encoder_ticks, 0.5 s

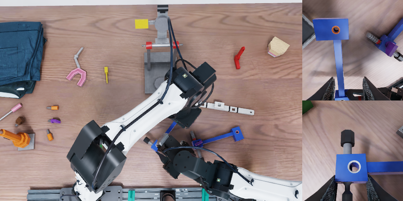R joints 69 70 17 12 12 12, 145 21 64, 47 61 -64, 78 -62 -2, 31. L joints -50 109 93 -72 6 -9, 231 -35 128, -6 -8 -99, -63 -77 10, 29. Camera 22 55 891, 33 0 -94, -1 -100 0
2829,2839,2241,2183,2186,2185,31,1484,3293,3110,1224,2117,1949,29

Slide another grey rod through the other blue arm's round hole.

2835,2842,2263,2183,2205,2179,21,1487,3303,3092,1230,2053,1947,29
